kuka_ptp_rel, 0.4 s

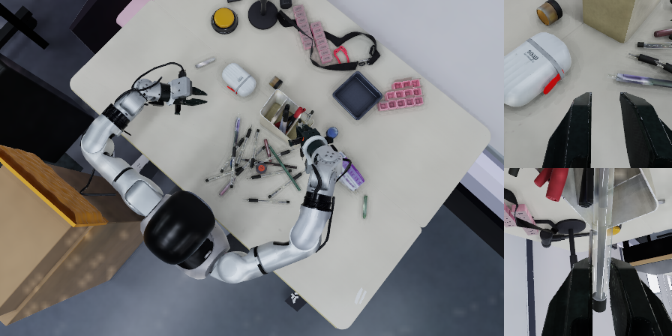R joints -107 -49 82 35 -100 -47 -46, 389 -45 215, 31 63 -71, -83 54 11, 9. L joints -8 82 -3 1 -57 15 -50, 300 226 133, 55 -66 -51, -77 -64 1, 17. Camera 138 -98 1328, 8 8 -99, 63 -77 -1

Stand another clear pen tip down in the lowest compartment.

R: PTP_REL {A1 4.24, A2 3.76, A3 -1.20, A4 9.71, A5 9.02, A6 7.10, A7 4.87}
R: GRIP(0.0)
L: GRIP(16.6)
